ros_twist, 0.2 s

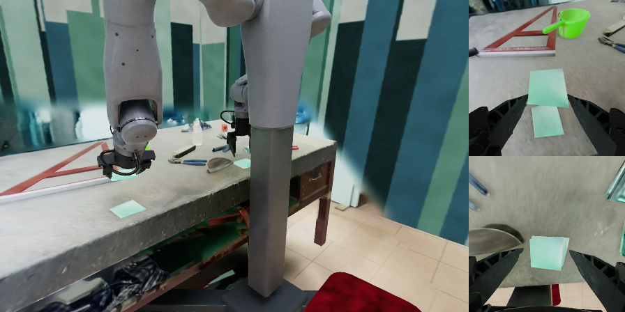R 187 -63 48, 0 0 -100, -15 -99 0, 81. L 177 441 91, 66 -7 -75, -19 -98 -7, 70. Camera -546 720 384, 67 -67 -31, -71 -71 0

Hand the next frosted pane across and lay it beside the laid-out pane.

right_twist: {linear: {x: 0.006, y: -0.006, z: 0.001}, angular: {x: -0.02, y: -0.01, z: -0.01}}
right_gripper: {position: 0.083}
left_twist: {linear: {x: -0.098, y: 0.233, z: -0.047}, angular: {x: -0.13, y: 0.06, z: 0.56}}
left_gripper: {position: 0.057}
